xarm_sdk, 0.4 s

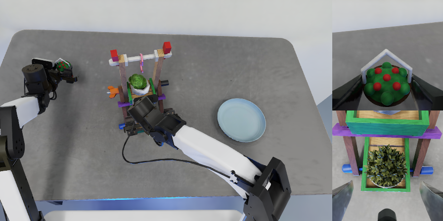R 352 2 135, 56 14 -82, 26 -97 1, 81. L 600 342 85, 91 -14 -38, -16 -99 0, 56. Camera 3 -1 842, 48 -7 -88, -1 -100 8
right.set_servo_cartesian([352.4, 2.4, 135.3, 179.4, -35.0, 15.3])
right.set_gripper_position(808)
left.set_servo_cartesian([599.6, 341.8, 84.8, 179.7, -67.7, -8.7])
left.set_gripper_position(556)

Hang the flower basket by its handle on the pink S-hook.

right.set_servo_cartesian([337.3, -27.6, 148.1, 180.0, -33.9, 14.6])
right.set_gripper_position(812)
left.set_servo_cartesian([555.5, 317.6, 100.0, 179.7, -67.9, -6.7])
left.set_gripper_position(153)
